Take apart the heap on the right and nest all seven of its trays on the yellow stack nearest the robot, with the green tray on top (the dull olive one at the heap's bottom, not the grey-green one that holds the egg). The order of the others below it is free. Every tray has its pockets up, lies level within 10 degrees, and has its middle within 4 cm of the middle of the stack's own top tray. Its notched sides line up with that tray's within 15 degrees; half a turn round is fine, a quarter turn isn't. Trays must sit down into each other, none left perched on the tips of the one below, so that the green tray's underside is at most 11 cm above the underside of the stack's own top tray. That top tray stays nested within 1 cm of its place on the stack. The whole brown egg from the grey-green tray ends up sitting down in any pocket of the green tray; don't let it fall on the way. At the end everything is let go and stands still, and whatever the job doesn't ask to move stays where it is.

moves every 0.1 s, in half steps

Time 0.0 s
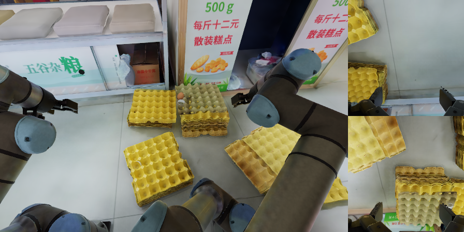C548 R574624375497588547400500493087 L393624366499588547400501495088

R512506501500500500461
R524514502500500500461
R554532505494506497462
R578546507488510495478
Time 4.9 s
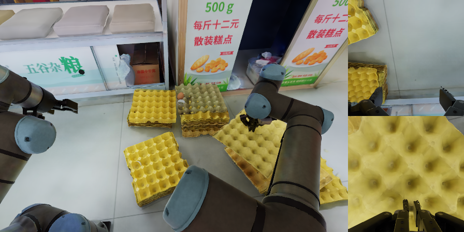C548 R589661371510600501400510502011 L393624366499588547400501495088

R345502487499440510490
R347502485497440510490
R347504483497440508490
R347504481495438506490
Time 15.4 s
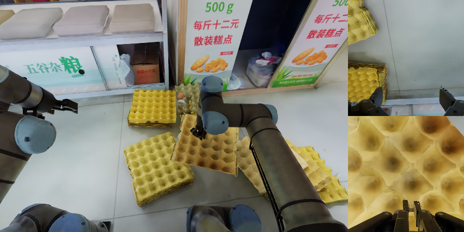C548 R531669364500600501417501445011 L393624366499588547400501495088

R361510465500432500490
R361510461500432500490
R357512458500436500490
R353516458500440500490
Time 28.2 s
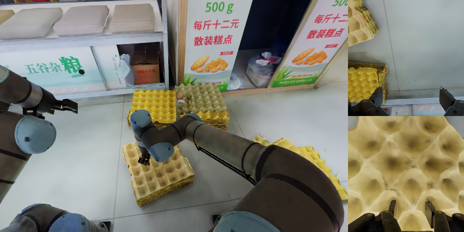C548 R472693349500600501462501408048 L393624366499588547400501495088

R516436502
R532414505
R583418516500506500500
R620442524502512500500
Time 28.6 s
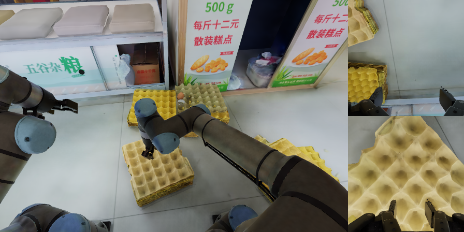C548 R481680351500600501460501408048 L393624366499588547400501495088

R652472527502524500500
R654486525504530500500
R659496523504542500500
R659496521506548499500
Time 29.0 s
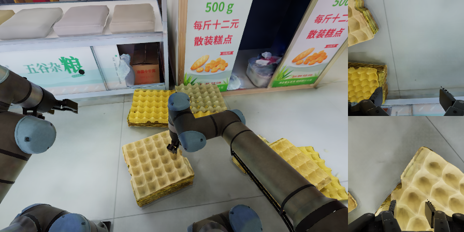C548 R509677356500600504442503419048 L393624366499588547400501495088

R657496517506554499500
R657496515506554499500
R658496509506556499500
R660496505506556497500
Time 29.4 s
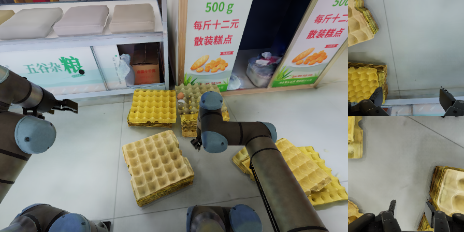C548 R539676359504600507417507444048 L393624366499588547400501495088

R659496501504556496500
R659498499504556496500
R659498495504556496500
R660498491505556494500
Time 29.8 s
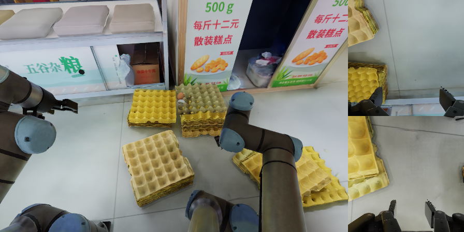C548 R568676358509599508403511477048 L393624366499588547400501495088

R658496487505554494500
R658496483503554494500
R657498479503552494500
R659496477503552494500
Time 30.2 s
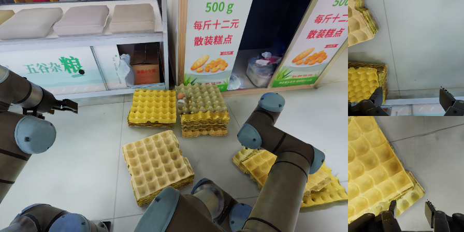C548 R597675355515599506402514511048 L393624366499588547400501495088

R657496473502542496500
R657494471502534496500
R639496471500520498500
R623496474500514498500
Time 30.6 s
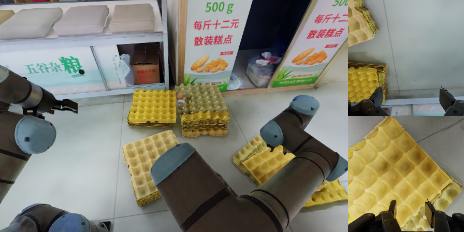C548 R624675350518598503406516531048 L393624366499588547400501495088

R584498480500506500500
R558498485
R523498494
R510498499
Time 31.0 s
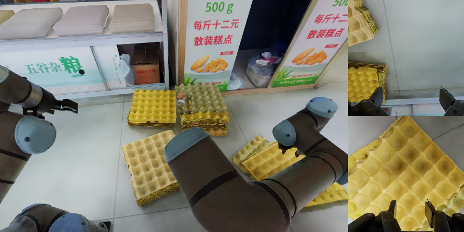C548 R634675347518598503407516532048 L393624366499588547400501495088

hold
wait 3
R502510500
R504522500
R506556501
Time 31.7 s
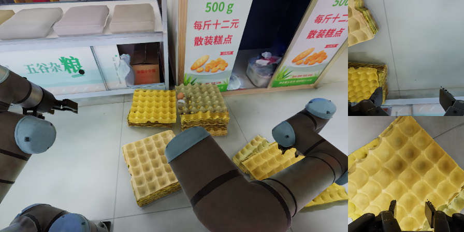C548 R635677348519598503407516532048 L393624366499588547400501495088

R510580503
R514602503
R516606502
R512592501
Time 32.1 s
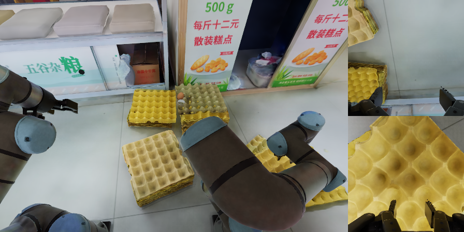C548 R637694349519598503407516532048 L393624366499588547400501495088

R510572501
R506546501
R504534498
R500518498498500502460
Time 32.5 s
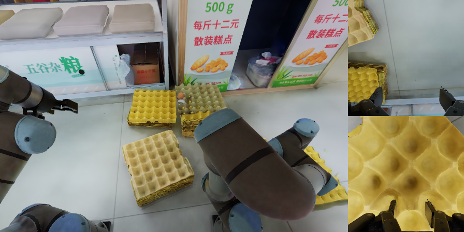C548 R639703349518598503407516532048 L393624366499588547400501495088

R500510498498500502460
R500504498498500500460
R500502500500500500469
R500502500500500500485
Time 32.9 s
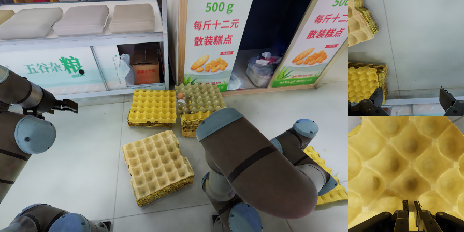C548 R639703349518598503407517532012 L393624366499588547400501495088

R498502500500500500488
R498502500500500500488
R498500500500500500488
hold
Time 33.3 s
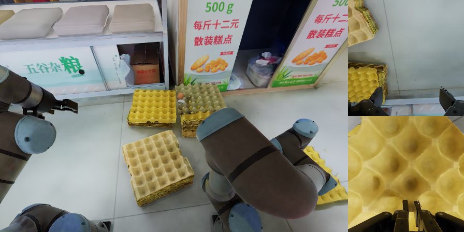C548 R639703349518598503407517532012 L393624366499588547400501495088

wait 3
R498488498
R496476496
R493442493
R491422491
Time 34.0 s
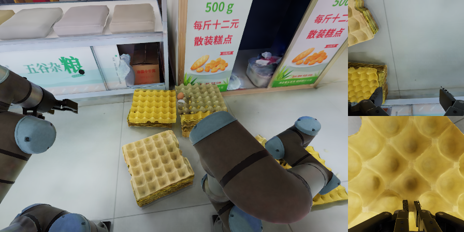C548 R637697348518598503407516532012 L393624366499588547400501495088

R461396492
R431392491500500502490
R398392496500498504490
R390402498499496506490
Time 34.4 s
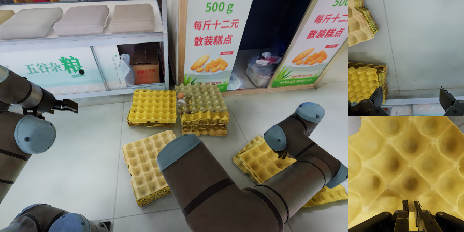C548 R624678347516599502406514532012 L393624366499588547400501495088

R376422518499488508490
R368440534499480508490
R364464555497468508490
R366478562497460508490
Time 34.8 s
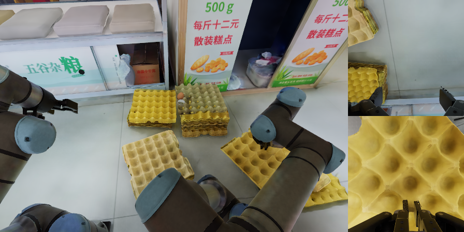C548 R600668353511599503402510517012 L393624366499588547400501495088

R363490565495452510490
R361498563495446510490
R357502549495444508490
R354504536495442508490
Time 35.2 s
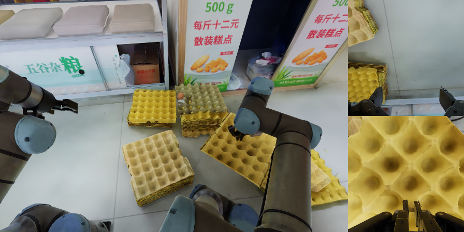C548 R574668364504600503401504483012 L393624366499588547400501495088

R350504516495444506490
R351506508496444504490
R348506492498444502490
R351506486498442502490
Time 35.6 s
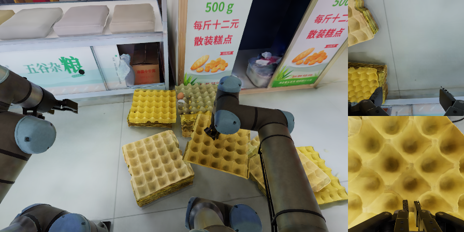C548 R546669364501600501414501450012 L393624366499588547400501495088

R352506476500442500490
R352508472500444500490
R353508466500444500490
R355508464500444500490
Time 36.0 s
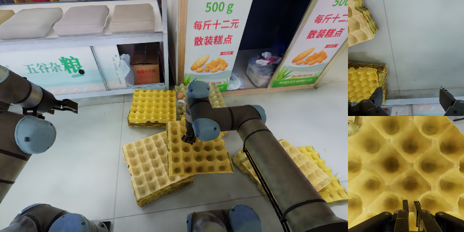C548 R519670359500600501437501422012 L393624366499588547400501495088

R355508462500450500490
R355510462500458500490
R355518466500470500490
R354526470502478500490
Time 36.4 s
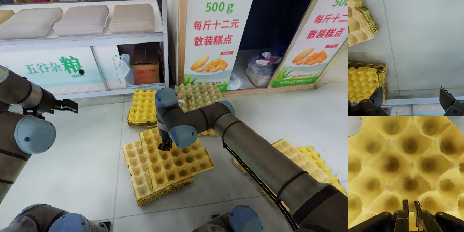C548 R492673352500600501459501409012 L393624366499588547400501495088

R372534478502488500490
R389538483
R428532493
R454524498
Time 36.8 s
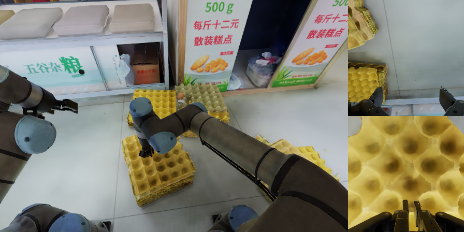C548 R474679349500600501462501407012 L393624366499588547400501495088

R482512502
R492506501
hold
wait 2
R500512502
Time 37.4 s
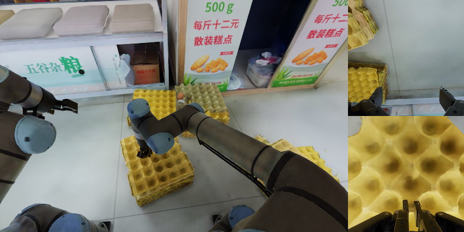C548 R472680349500600502462501407012 L393624366499588547400501495088

R500526502
R500542500
R500550500
R500546500
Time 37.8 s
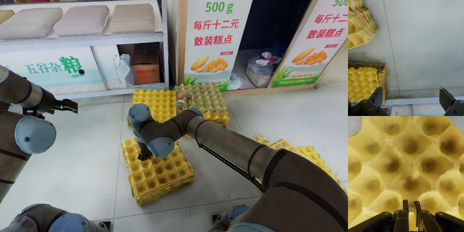C548 R472687349500600502462502407012 L393624366499588547400501495088

R502540500
R502524500498500500536
R502514500498500500536
R500504500500500500536
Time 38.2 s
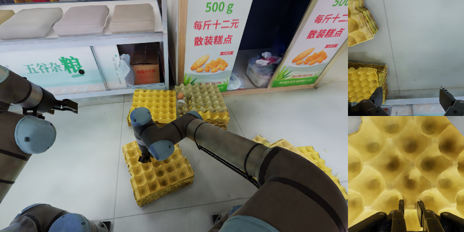C548 R472691349500600501462501407029 L393624366499588547400501495088

R500502500500500500525
R500502500500500500512
hold
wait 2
R500486500
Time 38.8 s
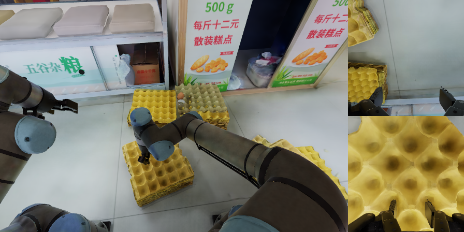C548 R472691349500600501462501407048 L393624366499588547400501495088

R500472500
R516438504
R532416505
R581420516502506500500
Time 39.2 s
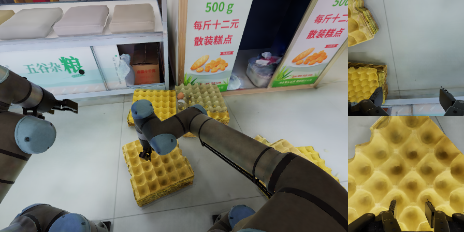C548 R476680350500600501462501408048 L393624366499588547400501495088

R621444522502512500500
R652474527502524500500
R654488527502530500500
R656500525504542498500
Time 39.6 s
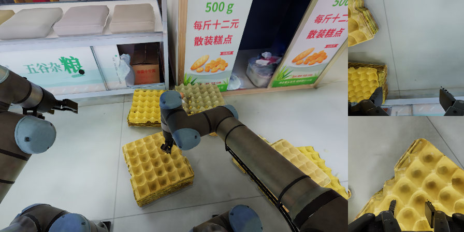C548 R502675355500600503448502415048 L393624366499588547400501495088

R659500521506548499500
R659500517506554499500
R657500515506556499500
R658502509506556497500
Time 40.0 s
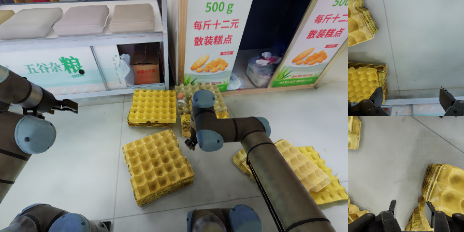C548 R531675358503600506423506437048 L393624366499588547400501495088

R658502505506556497500
R659502501504556496500
R659502499504556496500
R659502495504556496500
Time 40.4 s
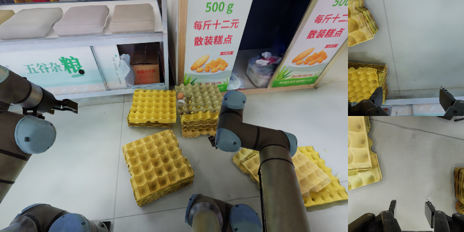C548 R561675358508599508406510468048 L393624366499588547400501495088

R660502491504556496500
R658502487505556494500
R656502485503556494500
R657502481503552494500
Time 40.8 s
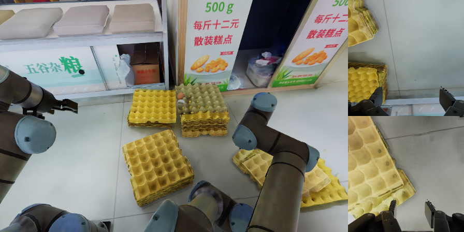C548 R590675356513599507401513504048 L393624366499588547400501495088

R657502477502550496500
R657500473503542494500
R657500471500534496500
R641500471500520498500
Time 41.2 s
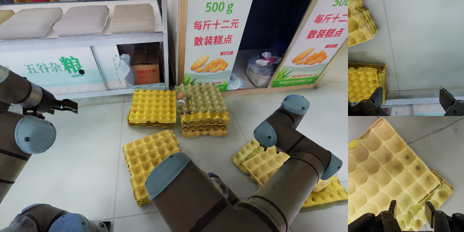C548 R618676351517598504405516528048 L393624366499588547400501495088

R625502472500514498500
R584500480500506498500
R558500485
R523498494
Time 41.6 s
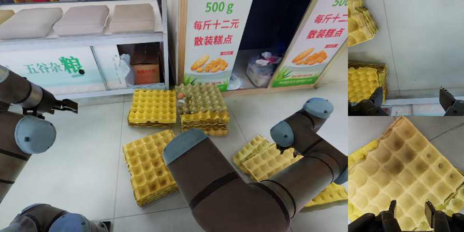C548 R633676348518598503407516532048 L393624366499588547400501495088

R510500499
hold
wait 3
R504510500
R506524501
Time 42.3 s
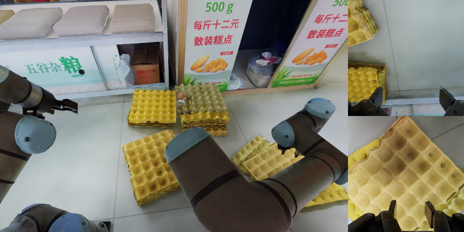C548 R634677348519598503407517532048 L393624366499588547400501495088

R510560501
R514584501
R518606502
R520612502500498502500
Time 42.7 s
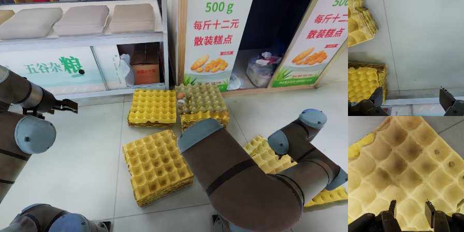C548 R637692348519598503407517532048 L393624366499588547400501495088

R516596502
R512576501
R506548501
R504538498
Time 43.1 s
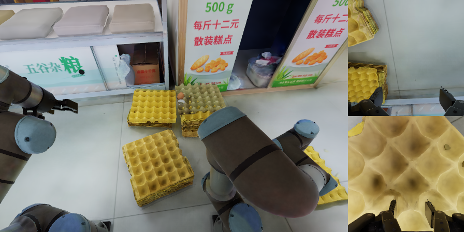C548 R640705349518598503407516532048 L393624366499588547400501495088

R500518498500500502460
R500510498500500502460
R498504500500500500460
R500502500500500500470
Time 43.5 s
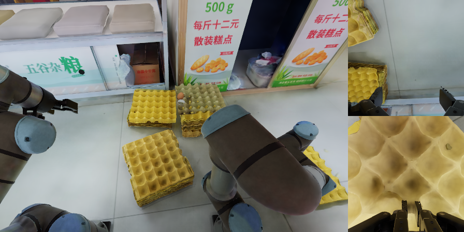C548 R640706349518598503407516532014 L393624366499588547400501495088

R500502500500500500485
R498502498500500500487
R498502498500500500487
R498502498500500500487
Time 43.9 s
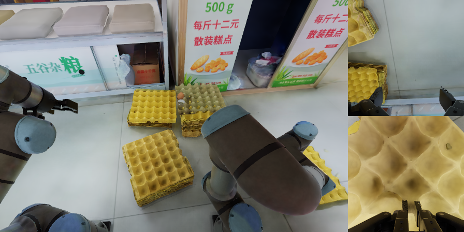C548 R640706349518598503407516532013 L393624366499588547400501495088

hold
hold
R496488498
R496476496
R493442493
